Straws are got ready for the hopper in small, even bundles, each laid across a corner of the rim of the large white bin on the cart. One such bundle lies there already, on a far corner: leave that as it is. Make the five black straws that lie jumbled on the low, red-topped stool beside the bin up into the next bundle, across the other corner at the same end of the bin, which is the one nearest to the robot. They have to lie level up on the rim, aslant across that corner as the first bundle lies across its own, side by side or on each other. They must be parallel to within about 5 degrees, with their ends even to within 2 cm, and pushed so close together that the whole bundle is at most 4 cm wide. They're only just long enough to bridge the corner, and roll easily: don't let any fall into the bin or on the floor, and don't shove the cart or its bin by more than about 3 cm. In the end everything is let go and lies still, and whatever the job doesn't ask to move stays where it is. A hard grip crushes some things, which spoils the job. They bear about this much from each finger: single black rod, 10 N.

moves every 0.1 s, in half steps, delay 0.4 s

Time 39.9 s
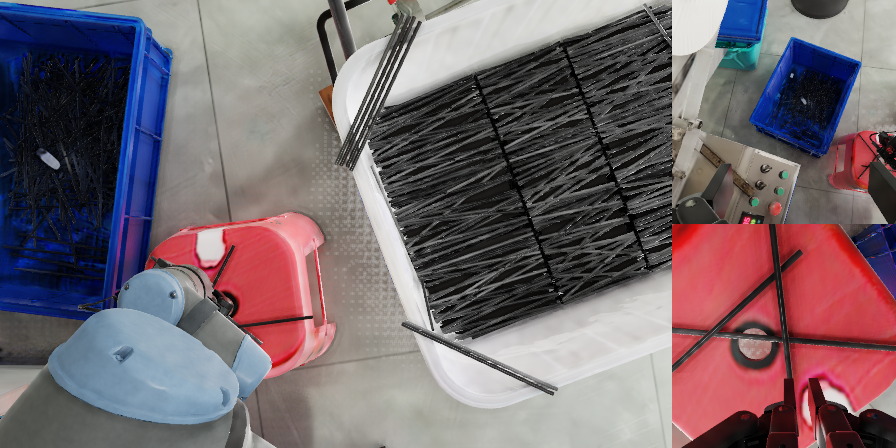C588 R439806227500600500414500551011 L357621176483586548595501531088

hold
hold
hold
R503504499
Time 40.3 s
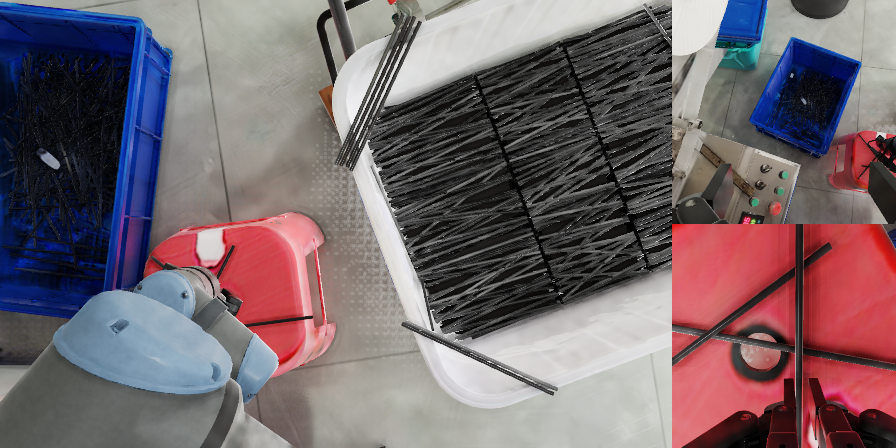C588 R440812227500600500411500545011 L357621176483586548595501531088

R501506498
R500508500
R499508502
R499506502
R500506500
R500506500
R500506500
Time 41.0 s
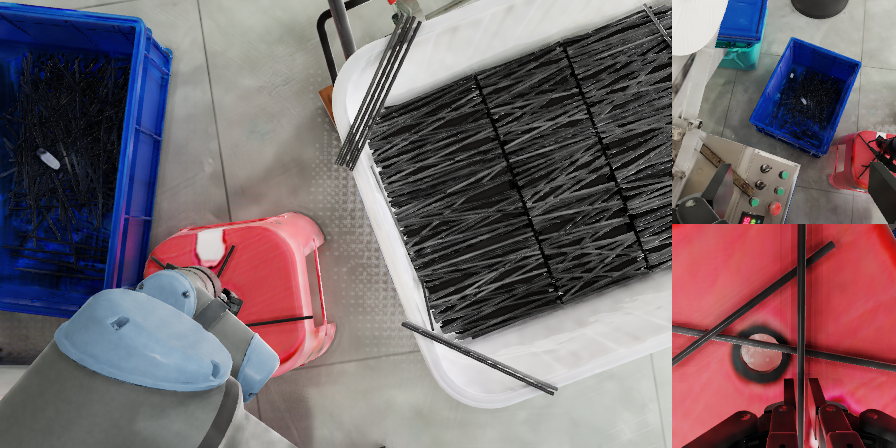C588 R441813227500600500411500545011 L357621176483586548595501531088

R500504500
R500504500
R500506500
R497506501
